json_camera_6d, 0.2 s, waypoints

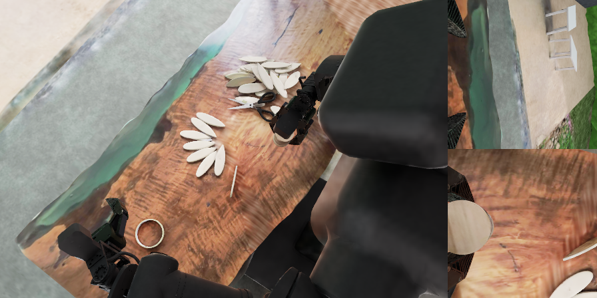R 190 -39 974, -14 46 88, -79 -59 18, 53. L -349 156 792, -53 -45 72, 75 -64 16, 95. Camera 985, 0 -27 -96
{"right": {"position": [0.190, -0.039, 0.974], "rotation": [-0.599, 0.669, -0.441, -0.789, -0.588, 0.180], "gripper": 0.053}, "left": {"position": [-0.349, 0.156, 0.792], "rotation": [-0.386, -0.628, -0.675, 0.752, -0.638, 0.163], "gripper": 0.095}}

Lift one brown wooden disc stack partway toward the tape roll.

{"right": {"position": [0.170, -0.034, 0.972], "rotation": [-0.392, 0.789, -0.474, -0.914, -0.391, 0.106], "gripper": 0.012}, "left": {"position": [-0.349, 0.156, 0.792], "rotation": [-0.386, -0.628, -0.675, 0.752, -0.638, 0.163], "gripper": 0.095}}
